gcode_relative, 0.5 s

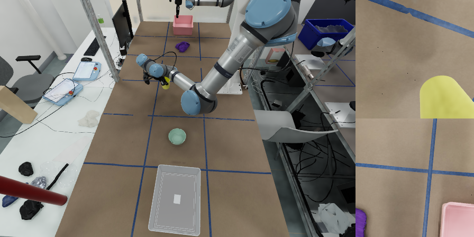R 463 -803 230, 10 6 -99, 8 -100 -5, 35. L 506 171 136, -44 -25 -86, 33 -94 10, 7. Camera 375 1119 1004, 3 -58 -82, -100 -4 0

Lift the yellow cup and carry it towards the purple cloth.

T1 G91 G1 X0.0 Y0.0 Z0.0 A0.0 B0.0 C0.0 S35.3
T2 G91 G1 X0.2 Y0.3 Z0.9 A0.0 B0.0 C0.0 S0.0
